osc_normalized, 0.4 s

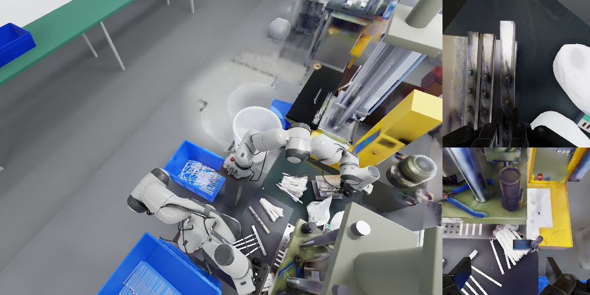R 348 -333 461, 48 0 -88, 2 -100 1, 88. L 667 430 180, 0 0 -100, 61 -80 0, 14. Camera 191 -369 1555, -26 43 -87, 86 51 0

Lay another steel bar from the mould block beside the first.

[0.000, 0.000, 0.000, 0.000, 0.000, 0.000, -1.00, -0.003, -0.004, -0.002, 0.000, 0.000, 0.000, 1.00]
